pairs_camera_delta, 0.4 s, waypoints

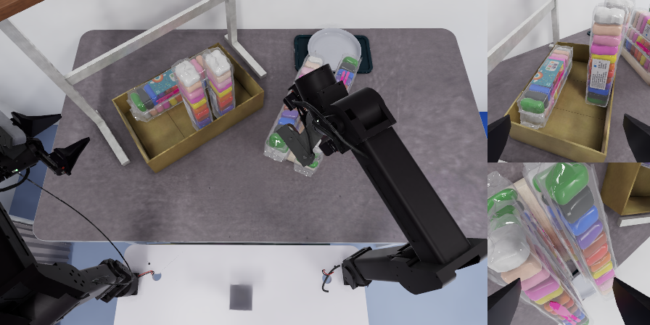R 151 -98 675, -1 -14 99, -63 -77 -11, 77. L -373 -70 640, 58 -54 62, 78 58 -23, 88. Camera 868, -1 -35 -94

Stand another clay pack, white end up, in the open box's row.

R: position x=+40 y=+13 z=+24 rotation rx=-4.5 ry=+16.9 rz=-26.3 grip=+1
